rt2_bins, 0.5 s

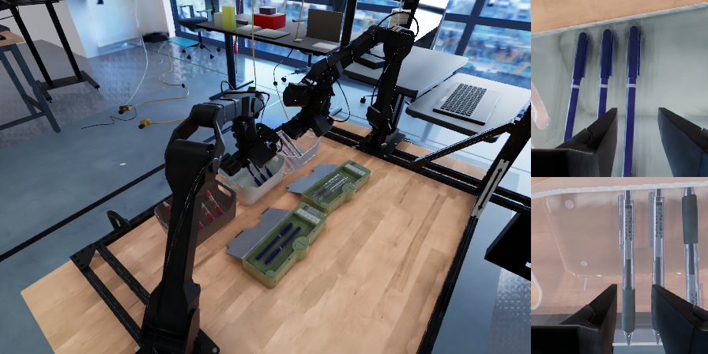R 206 -227 97, 34 -3 -94, 7 100 -1, 21. L 216 7 102, 12 -26 -96, 17 96 -24, 24. Camera -258 517 629, 49 -59 -64, -77 -63 0

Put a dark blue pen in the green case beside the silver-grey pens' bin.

0 132 126 125 130 127 128 187 132 125 124 129 124 115 177
